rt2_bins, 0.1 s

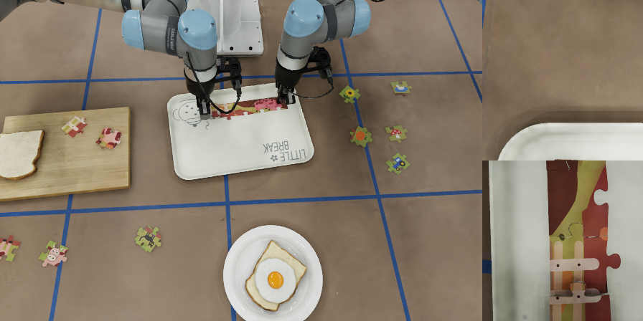R 329 -62 21, 0 0 -100, 100 9 0, 44. L 303 164 17, 0 0 -100, 99 11 0, 0. Camera 852 -40 828, -41 8 -91, 8 100 5

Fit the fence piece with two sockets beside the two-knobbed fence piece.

0 128 128 128 128 128 128 157 128 128 128 128 128 128 255
